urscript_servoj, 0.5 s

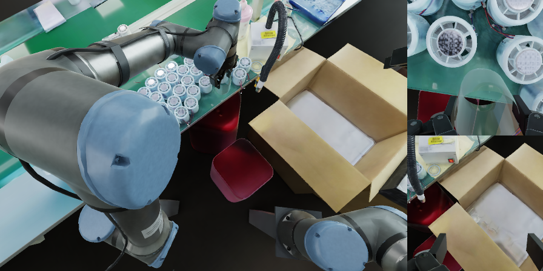R joints -71 -53 -111 -77 81 14, 372 -362 419, 49 0 -87, 3 -100 2, 87. L joints -106 -114 -97 -59 90 -72, 548 6 77, 0 0 -100, 82 -58 0, 63. Camera 76 1 743, 32 8 -94, 11 -99 -5
servoj([-1.2433, -0.9294, -1.9425, -1.3501, 1.4171, 0.2425]) # right
rq_move(2) # right
servoj([-1.8500, -1.9973, -1.6868, -1.0355, 1.5728, -1.2527]) # left
rq_move(70) # left

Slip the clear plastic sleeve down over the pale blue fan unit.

servoj([-1.7101, -1.9641, -1.5121, -1.2388, 1.5736, -1.1134]) # left
rq_move(186) # left
